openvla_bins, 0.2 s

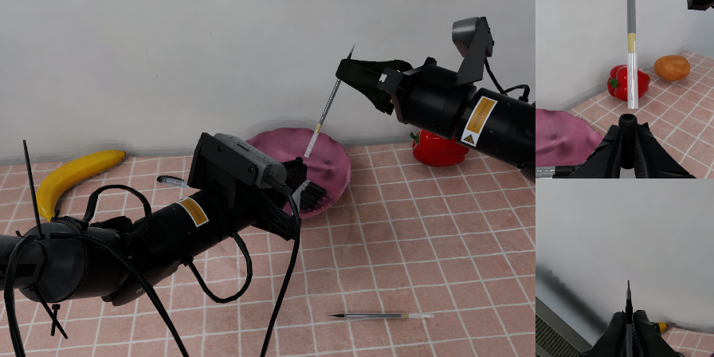R 94 -119 501, -77 -43 47, 52 1 85, 4. L 31 -7 532, 75 -37 55, 66 44 -61, 8. Camera 557, -7 -70 -71

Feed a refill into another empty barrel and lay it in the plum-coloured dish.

127 130 128 128 127 129 0 128 128 128 128 128 128 0
